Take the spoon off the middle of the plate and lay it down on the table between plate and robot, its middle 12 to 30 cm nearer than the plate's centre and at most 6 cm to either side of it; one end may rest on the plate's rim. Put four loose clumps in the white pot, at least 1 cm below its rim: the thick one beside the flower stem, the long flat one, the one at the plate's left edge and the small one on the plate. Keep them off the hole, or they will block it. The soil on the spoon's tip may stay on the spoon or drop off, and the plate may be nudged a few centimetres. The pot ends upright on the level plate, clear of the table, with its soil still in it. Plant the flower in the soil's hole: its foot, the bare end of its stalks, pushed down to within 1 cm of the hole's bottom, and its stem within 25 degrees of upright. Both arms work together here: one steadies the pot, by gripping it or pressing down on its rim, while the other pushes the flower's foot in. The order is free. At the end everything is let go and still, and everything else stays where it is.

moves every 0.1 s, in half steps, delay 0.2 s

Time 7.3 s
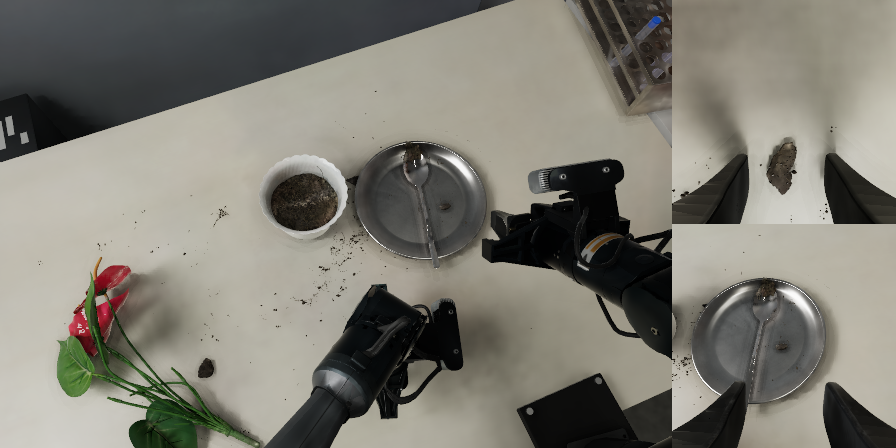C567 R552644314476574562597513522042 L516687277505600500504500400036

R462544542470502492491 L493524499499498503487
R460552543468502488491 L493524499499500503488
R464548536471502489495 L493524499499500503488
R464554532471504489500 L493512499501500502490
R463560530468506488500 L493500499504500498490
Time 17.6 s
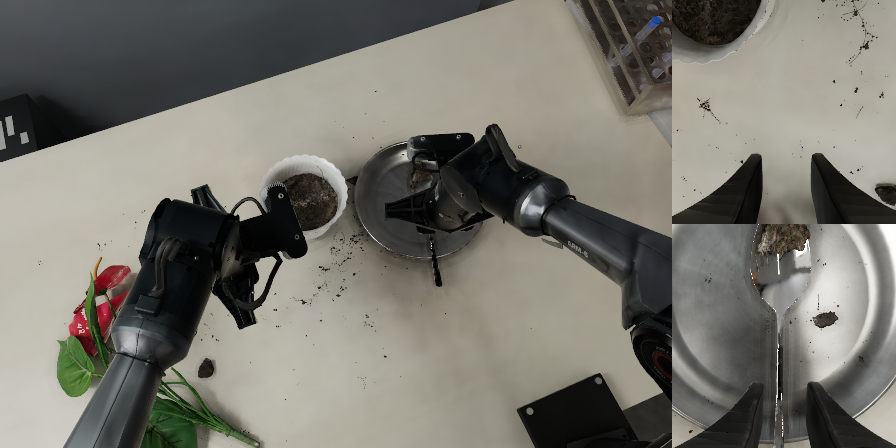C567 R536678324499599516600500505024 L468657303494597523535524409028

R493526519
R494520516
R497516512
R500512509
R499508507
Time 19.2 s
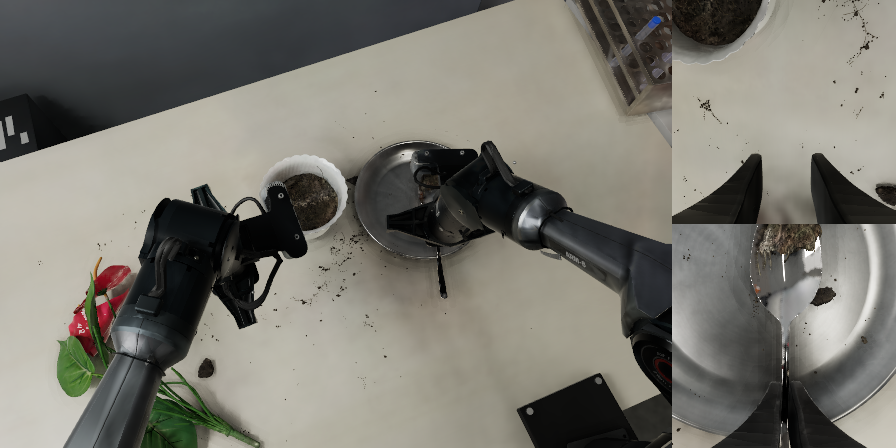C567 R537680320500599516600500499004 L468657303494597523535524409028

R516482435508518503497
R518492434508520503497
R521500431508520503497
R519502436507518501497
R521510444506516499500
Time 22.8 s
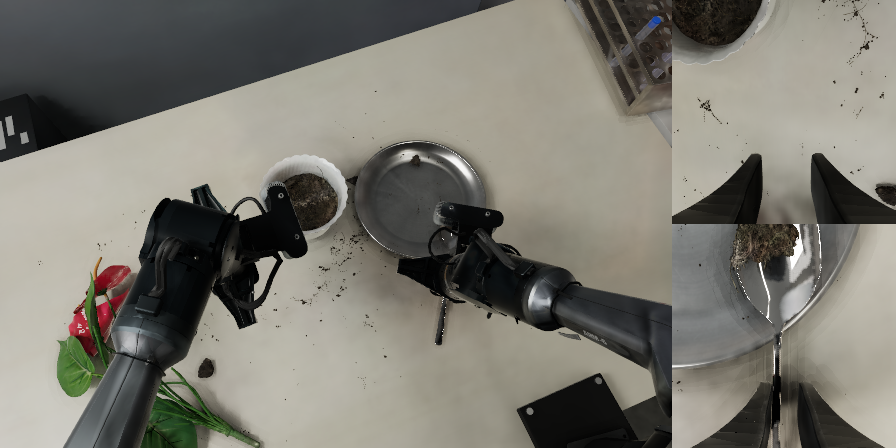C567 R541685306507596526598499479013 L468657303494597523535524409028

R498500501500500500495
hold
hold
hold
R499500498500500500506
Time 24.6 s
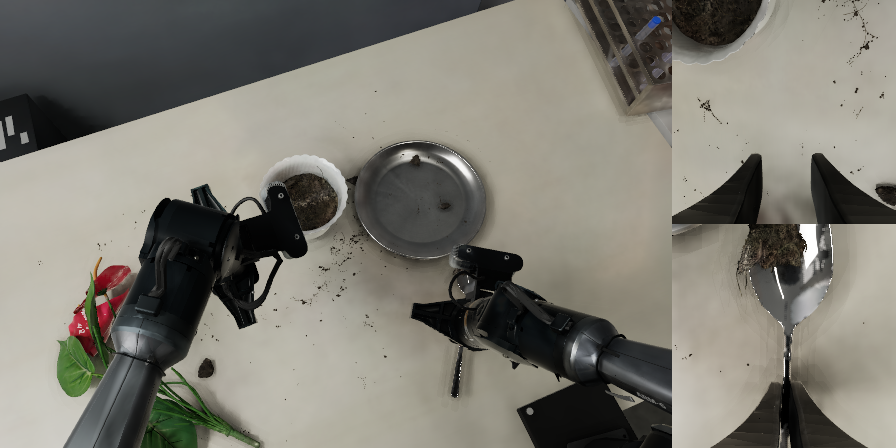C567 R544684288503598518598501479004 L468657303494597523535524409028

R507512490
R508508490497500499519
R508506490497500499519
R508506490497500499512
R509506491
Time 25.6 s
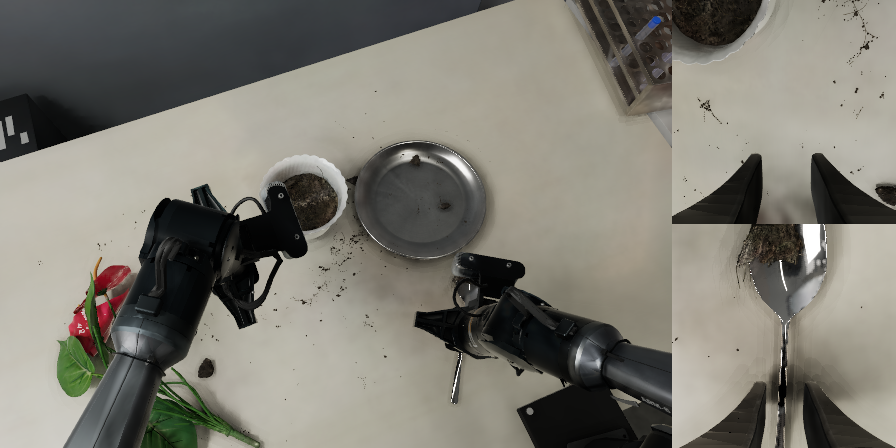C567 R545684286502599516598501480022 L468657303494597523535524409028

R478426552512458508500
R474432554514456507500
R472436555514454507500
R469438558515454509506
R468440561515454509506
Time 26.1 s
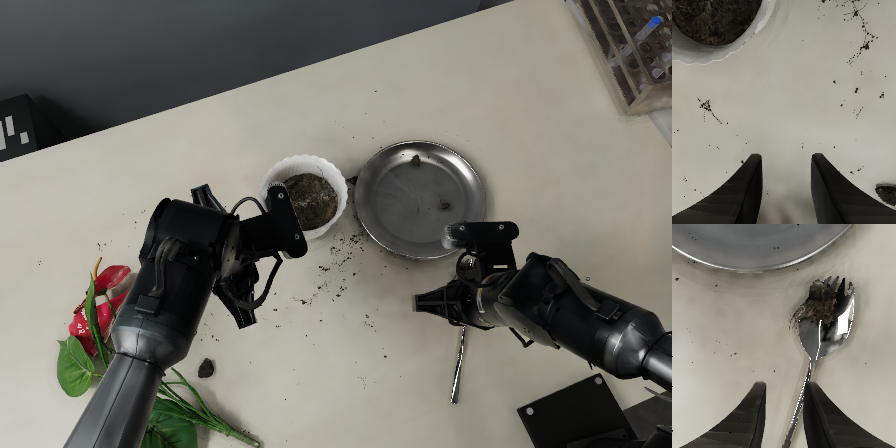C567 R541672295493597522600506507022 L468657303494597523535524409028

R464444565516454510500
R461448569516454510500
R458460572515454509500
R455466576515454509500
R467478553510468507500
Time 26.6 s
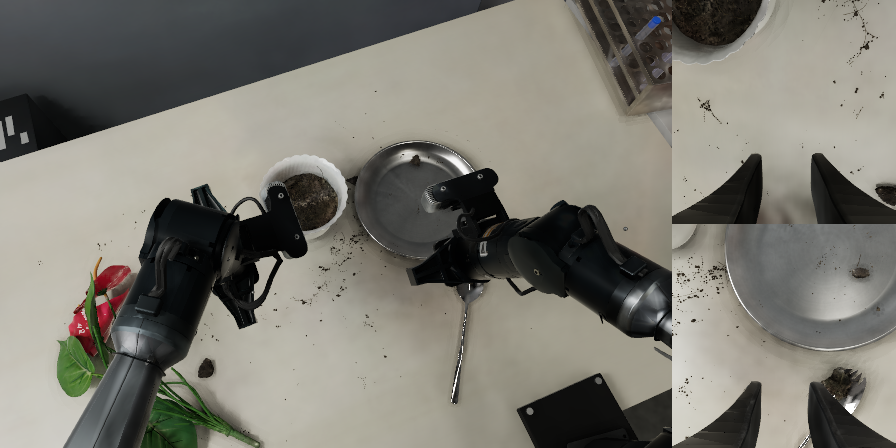C567 R535662308478594527592510539027 L468657303494597523535524409028

R465484553510470508505
R460486562513466509505
R467488553510472508500
R463490559512470508500
R458496568513466509500
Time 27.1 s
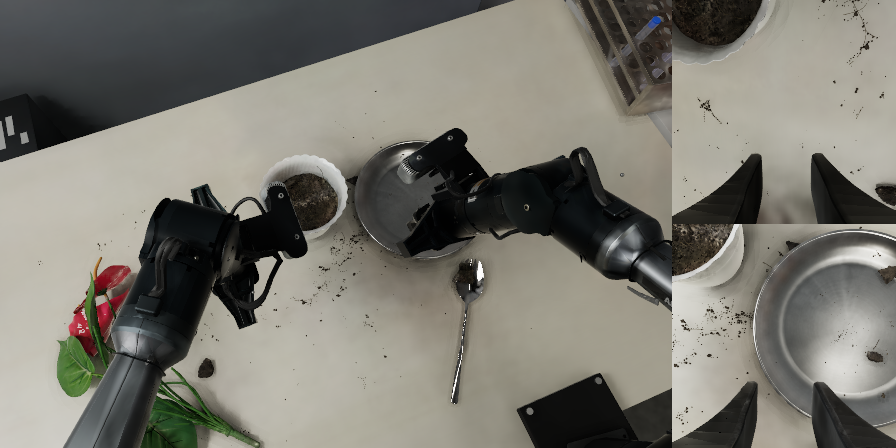C567 R528660319467591526578511561031 L468657303494597523535524409028

R465496553512472508500
R463502552512468508500
R458508557513464509500
R453516566516458510500
R450522565516454510500
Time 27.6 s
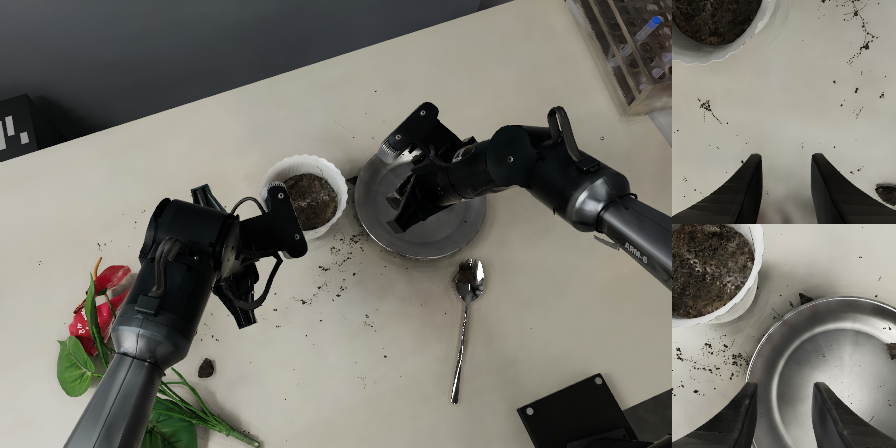C567 R520662330457587525564509577031 L468657303494597523535524409028

R451526556516456510500
R456522547516458510500
R467514533513468509500
R471510524512474508500
R474508521510478508500
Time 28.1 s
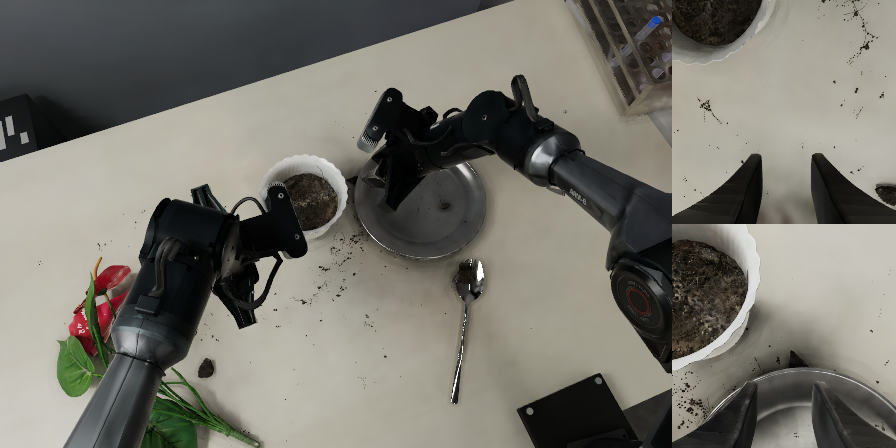C567 R512669342446582520539504592031 L468657303494597523535524409028

R475506518508480507500
R478504515508482507500
R482502513505484506500
R484500509505488506500
R486500509504490505500
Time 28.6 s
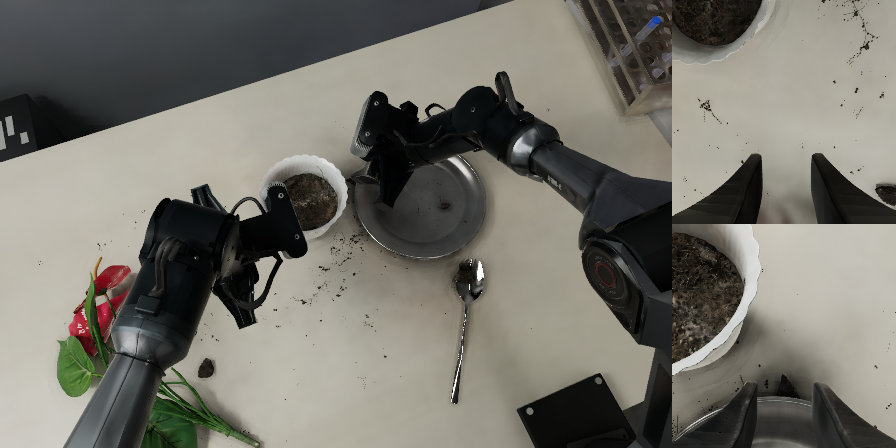C567 R508674346441579517526499597031 L468657303494597523535524409028

R486500509504492505500
R486498509504492505500
R487494506503494505500
R491490504502496504500
R492486502
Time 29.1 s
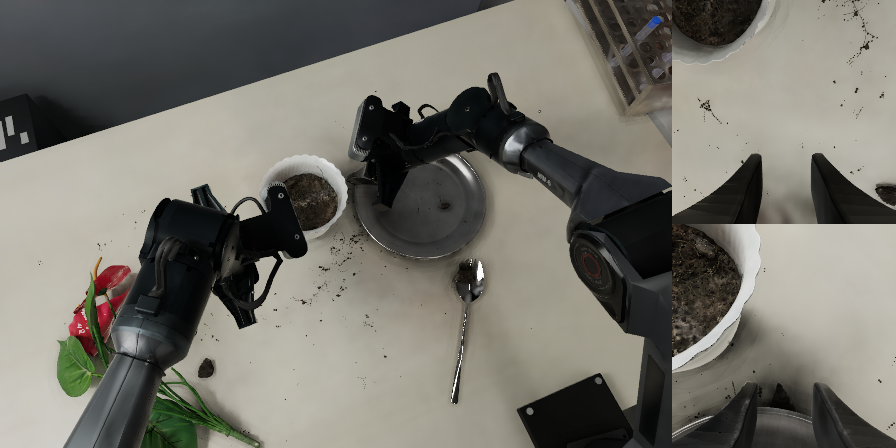C567 R506677347440578515520497598031 L468657303494597523535524409028

R492486502
R492486502
R492486502
R494488501
R497494499
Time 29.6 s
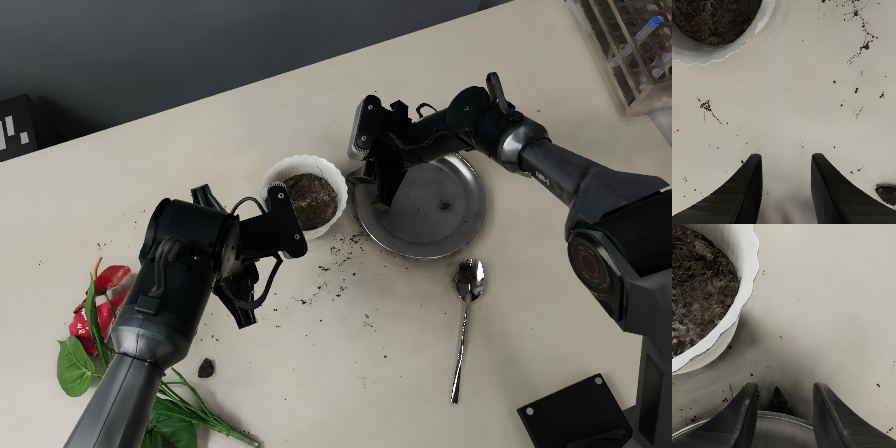C567 R506677347439578515520496598031 L468657303494597523535524409028

R497496499
hold
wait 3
R496506502498496501500 L493514485495498503505
R494512505497492499500 L488526468489494505505
R492518506496488495500 L479540446484490509511
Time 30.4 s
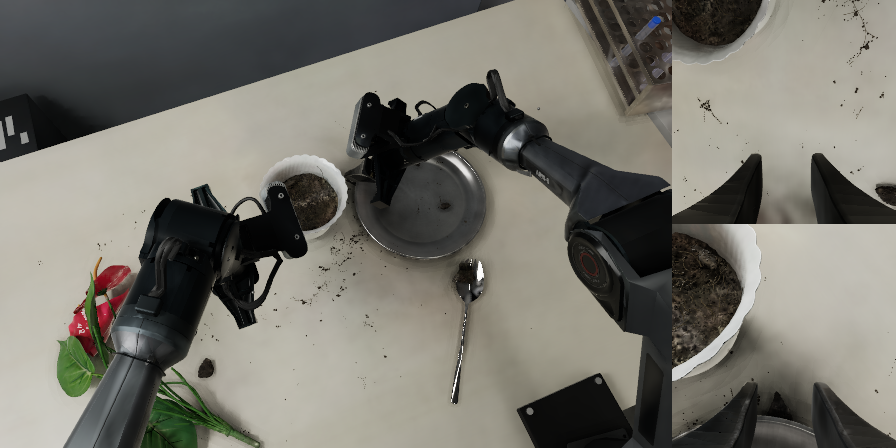C567 R505676347438577514519496598031 L468657302494597523535524409029

R494524505495486494500 L475544432484486512509
R497524503494486492500 L476540434486486513505
R499532498492490493500 L474538435486486513500
R499538498493494494500 L473538436484486514500
R500538496495496494500 L472536440484488512500
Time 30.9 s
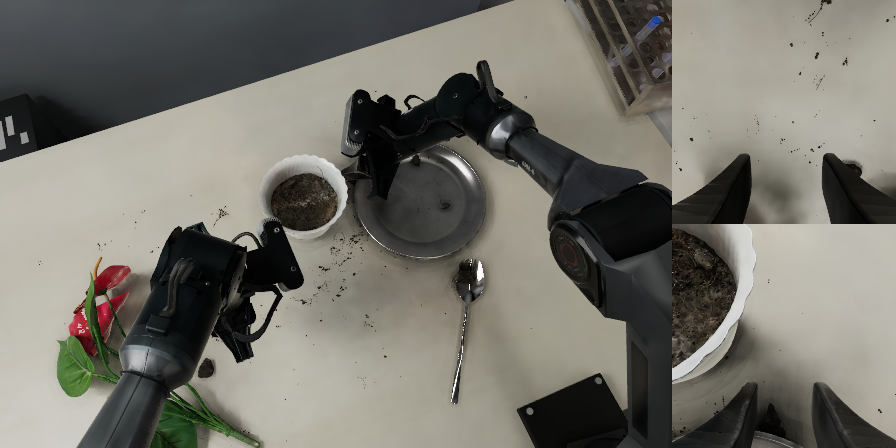C567 R503678349438578508511499599031 L464665291486598511539515409041

R507530492496498495500 L475532445485490511500
R513520490497498495500 L477526451487490510500
R516514488 L481520458489492509500
R518516487 L483516464491492509500
R520512491 L483514468491494509500
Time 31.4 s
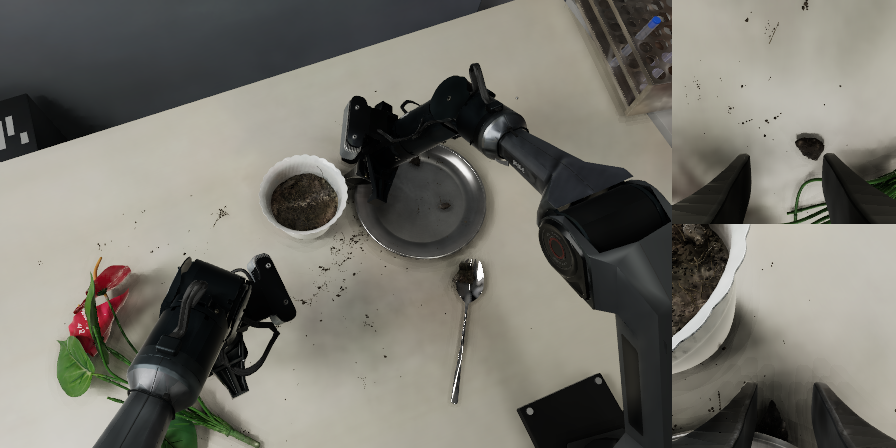C567 R503683349440580504509502600031 L460672280479598500544510411041

R520508495 L485512472492496506500
R518508496499500498500 L489508481494496505500
R516508497 L492508482495496504500
R516508497 L490510483495496504500
R517510494 L489514481495498504500
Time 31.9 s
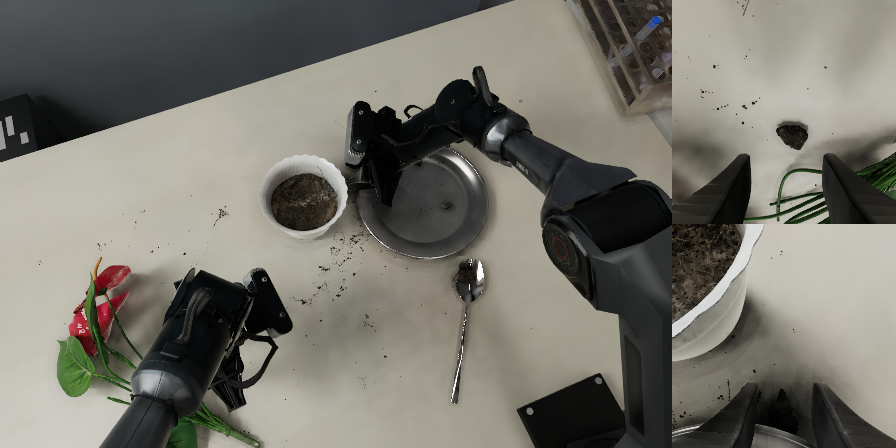C567 R505684347440580503508502600031 L458674276475597495547507412041

R518510492 L489516481495498504500
R516510492 L491512486
R515510495 L494508492
R514510496 L497504497
R512510497 L497504497
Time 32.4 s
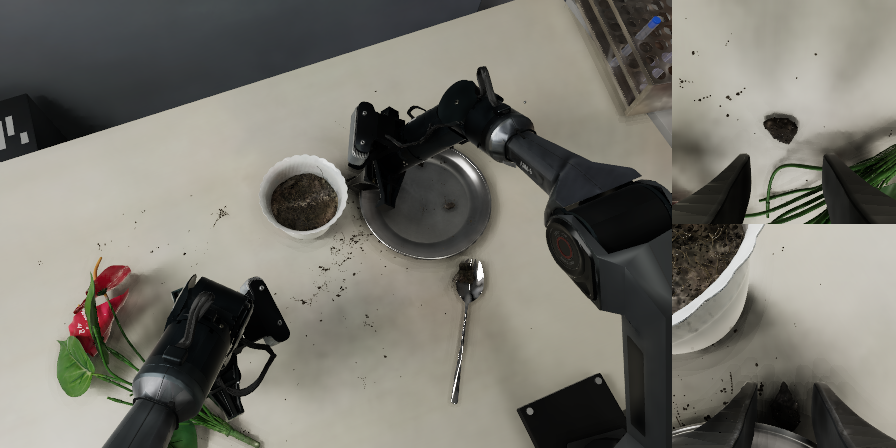C567 R506684347440580503508503600031 L457676273474596492547505412041

R512510497 L497504499
R512510497 L497504499
R510508498
R507506501
R504506500
R503504501
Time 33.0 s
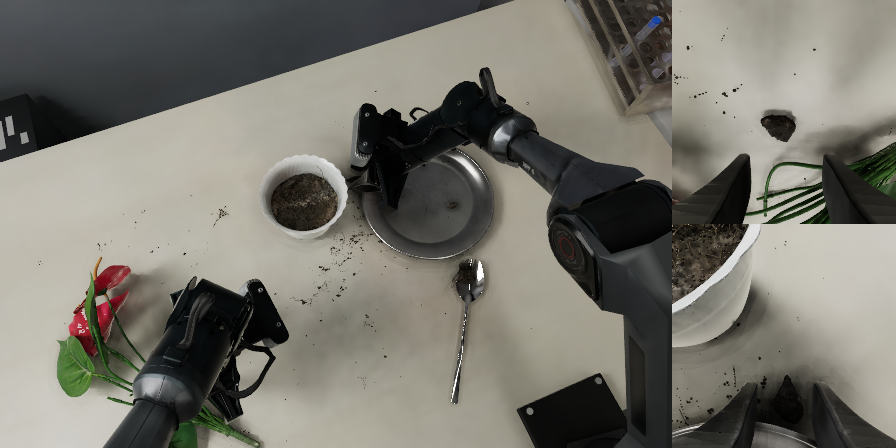C567 R507684346440580503508503600031 L456676272473596491548505412041

R503504501
R502504499
R502504499
R502504499
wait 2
R500510500
R502516499
R502520499
R500526500
R502526499499500498468
R502526499498500496468
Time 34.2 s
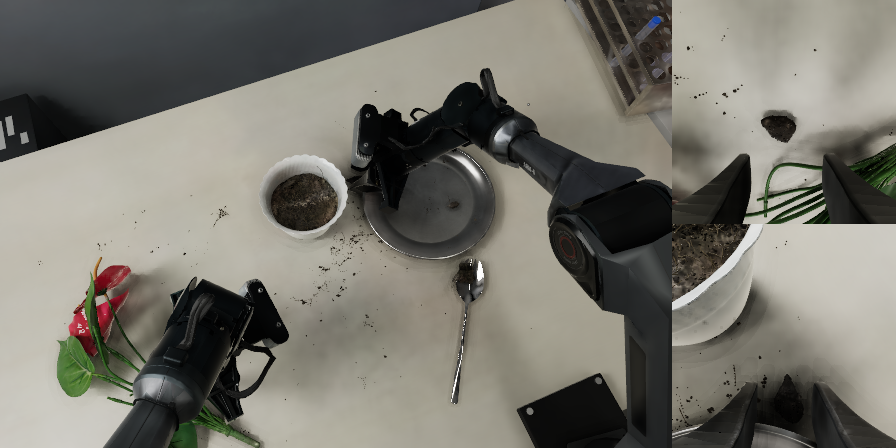C567 R507684346440580503508502600031 L456676272473596491548506412041

R502522499497500497484
R502518499
R494506501500500500500
R488494503503500503500
R487462501501506497500
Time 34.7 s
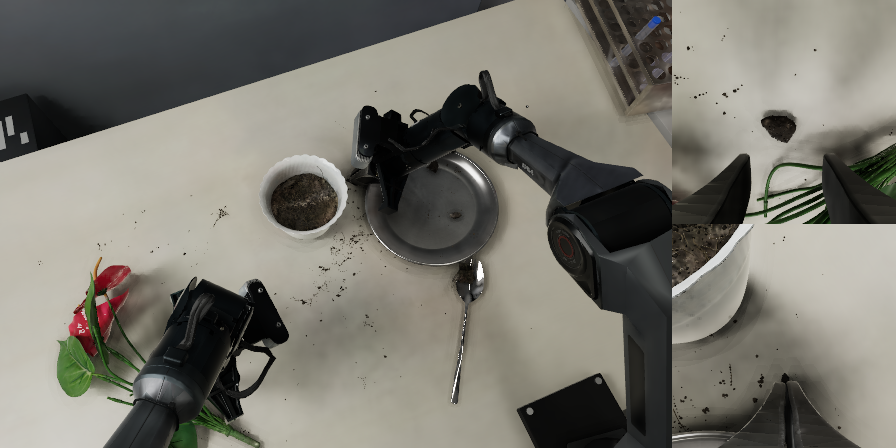C567 R507685347440580503508502600000 L456676272473596491548506412041

R487430501498512490500
R487400495496522482500
R483376492498528477500
R473364475500530476500
R466364460500532476500
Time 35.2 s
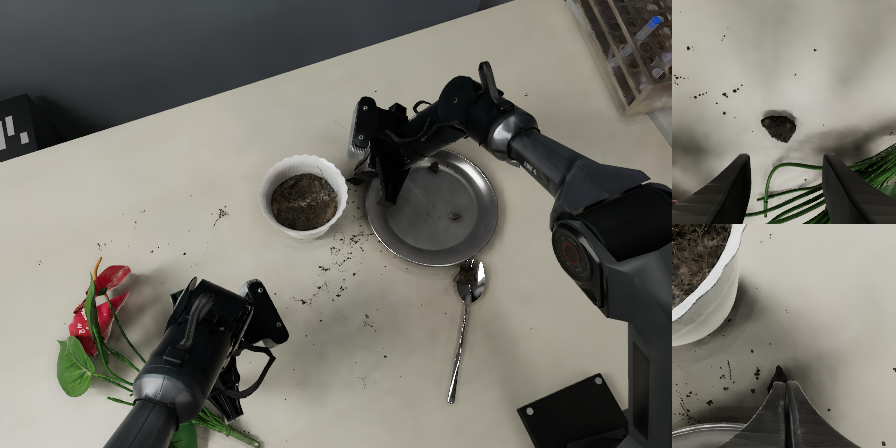C567 R508679347448585507517502599000 L456676272473596491548506412041

R461388443499532474500
R458414438498530477500
R463436444499524483500
R465462452498520486500
R468474464498516490500
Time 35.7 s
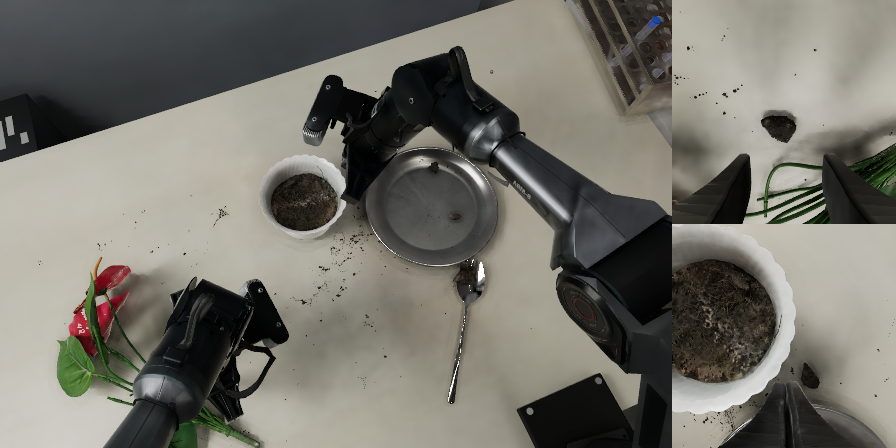C567 R503661339469594514536498593000 L456676272473596491548506412041

R471480470498516492500
R472486473499514494500
R476488476500510496500
R479484483501506497500
R482486489
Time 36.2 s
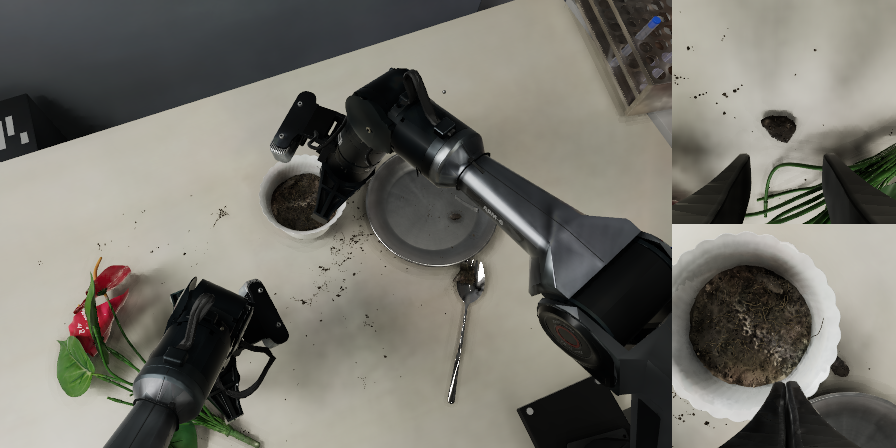C567 R499661332480597515545496589000 L456676272473596491548506412041

R482490490501504502500
R482492490501504502500
R482496489501504502500
R482494490
R483490492
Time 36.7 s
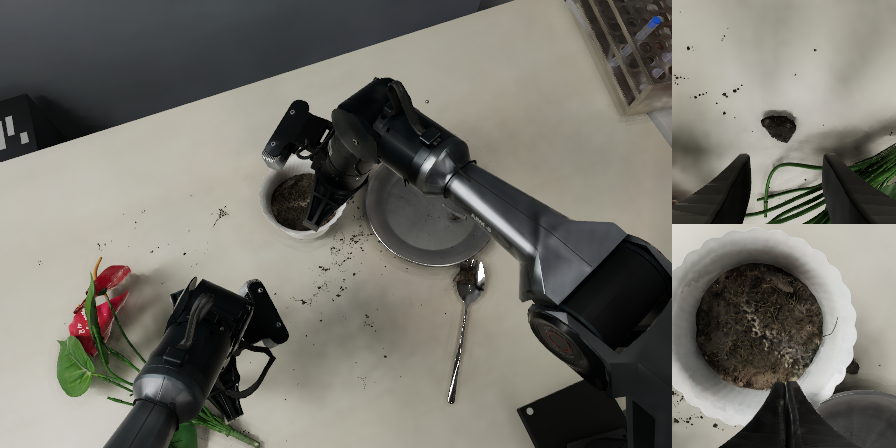C567 R498662330483597515547495588000 L456676272473596491548506412041

R484488494
R485486496
R485486496
R486486498
R488486499
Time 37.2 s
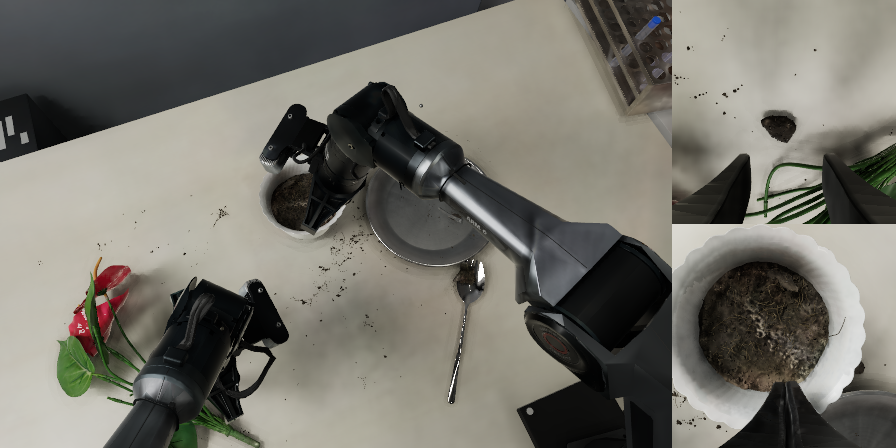C567 R497663330484598514547495588000 L456676272473596491548506412041

R491488500
R494488501
R495488503
R496490502
R498492501
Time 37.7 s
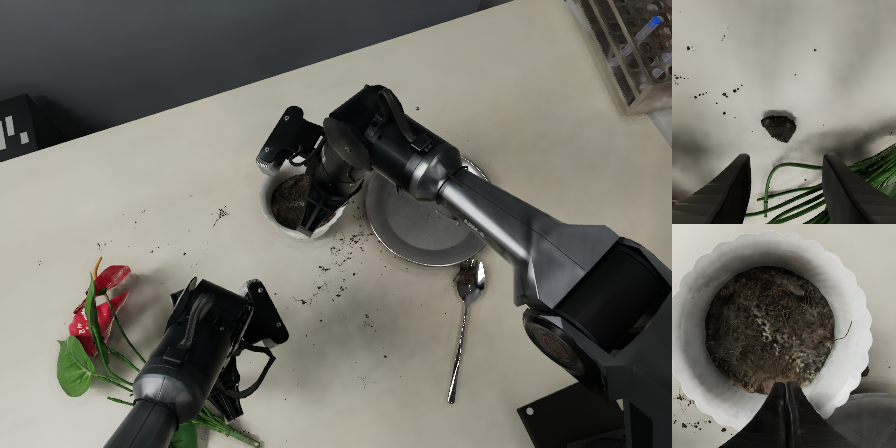C567 R496663329483597515548495588000 L456676272473596491548506412041

R498494501
hold
hold
hold
hold
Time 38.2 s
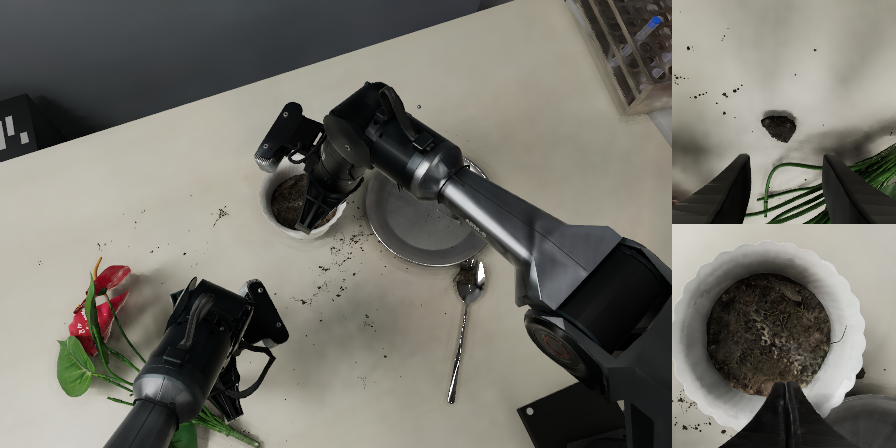C567 R495662329482597516548495588000 L456676272473596491548506412041

R509484505501496502514
R517466512503492503506
R537464532505482506508
R556468549506476508506
R560480549506474508505
R557510548503474507512
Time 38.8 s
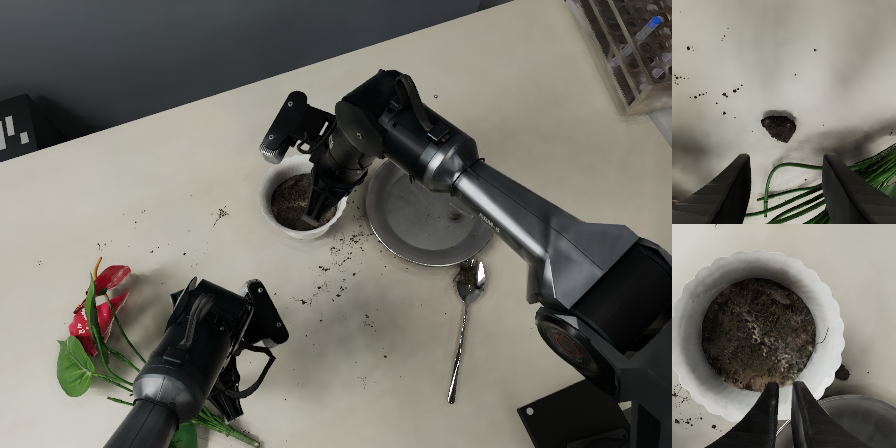C567 R498657333478596517543493590010 L456676272473596491548506412041

R553536548501472506512
R547548544499472507506
R529572539494472507507
R512590530493470508506
R499588522493472508500
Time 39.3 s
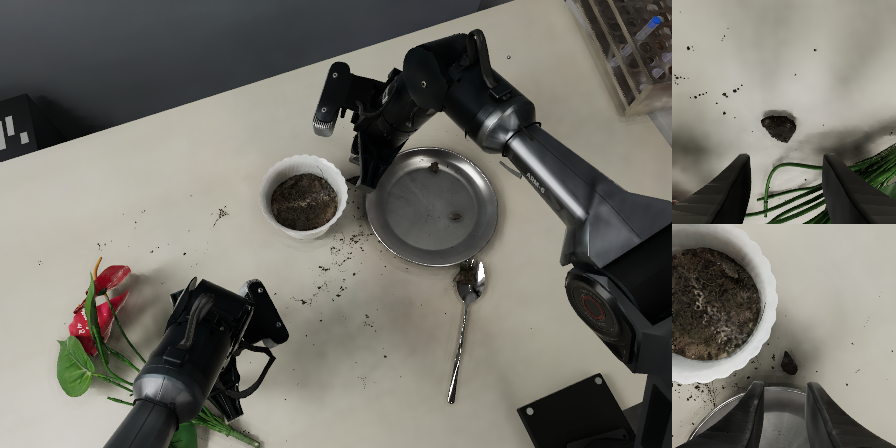C567 R508658343469594516526493596025 L456676272473596491548506412041

R487584515495476509500
R483576510497480508500
R482564508498484505500
R490558507496490502500
R497552503495496498500
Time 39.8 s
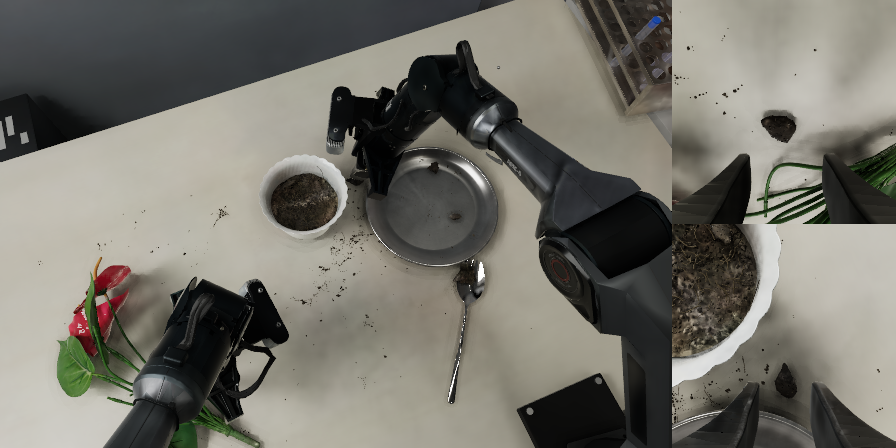C567 R507674346463593505509498600029 L456676272473596491548506412041

R500546500494498496500
R500534500495500498500
R500528500495500498500
R499526498
R501522497
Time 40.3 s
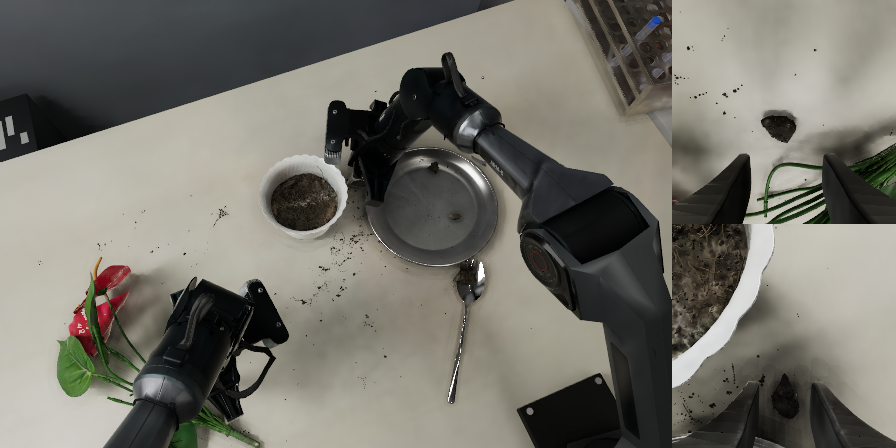C567 R506682347463593502507501600029 L456676272473596491548506412041

R505518496495500494500
R507516497494500492500
R508520494495498494500
R509524491495498494500
R508528490494498496500
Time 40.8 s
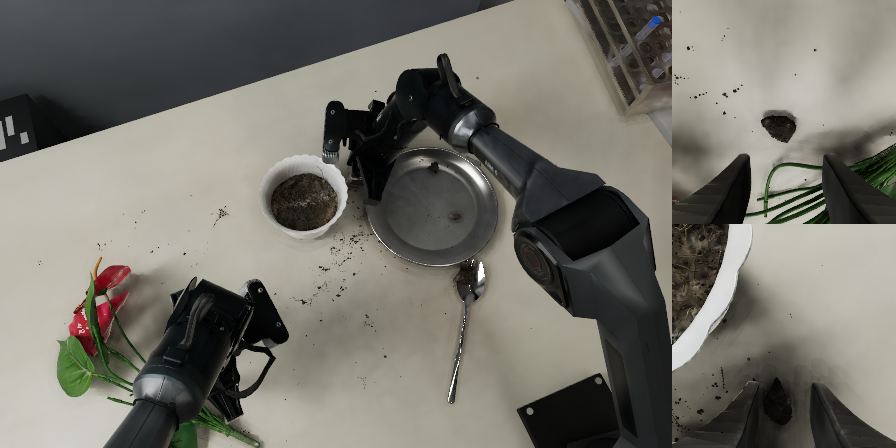C567 R506684348464593502507500600029 L456676272473596491548506412041

R508530490494498496500
R508526488494498496500
R508522488494498496500
R506518489
R506518489
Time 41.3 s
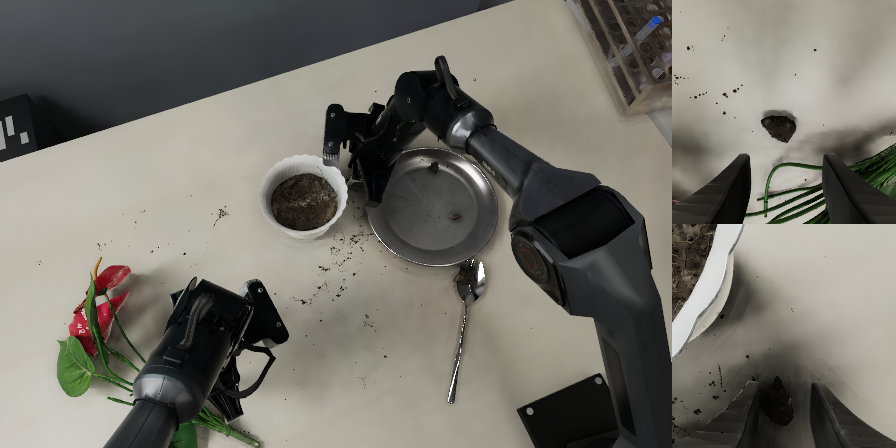C567 R506686348465594501507501600029 L456676272473596491548506412041

R506518489
R506518489
R507514490
R506512493
R504510494
R504510494
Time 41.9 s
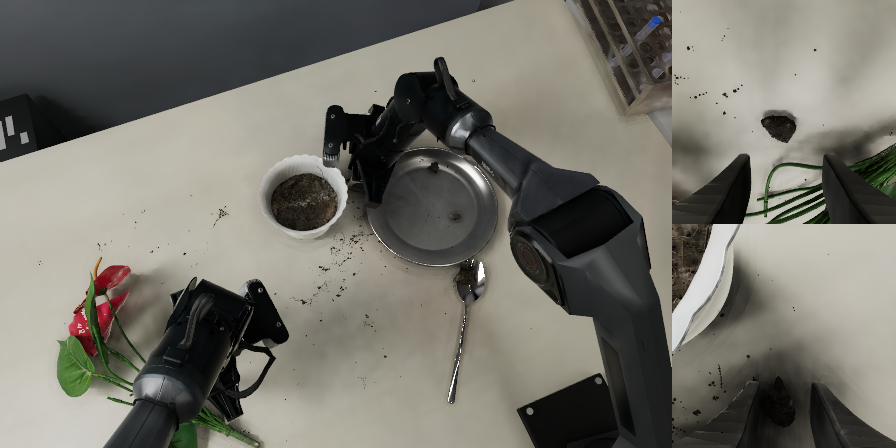C567 R506687348466594501507501600029 L456676272473596491548506412041

R504510494
R504508494
R504508494
R504508494
R504500494
R506490493499500498500
R507494492500502500496
R510496493
R505502497
R504506500
R503506503
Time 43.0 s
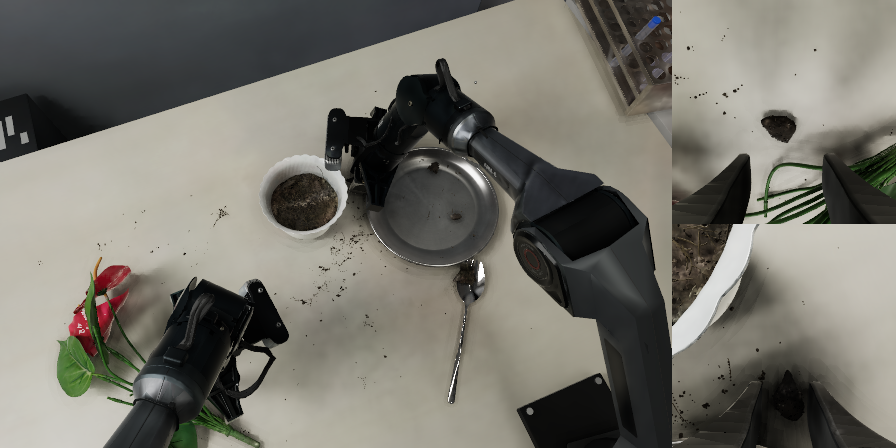C567 R507687346466594500506502600026 L456676272473596491548506412041

R503508503
R503508501
R503508501500502500474
R504508500500502500474
R504508500499502498485
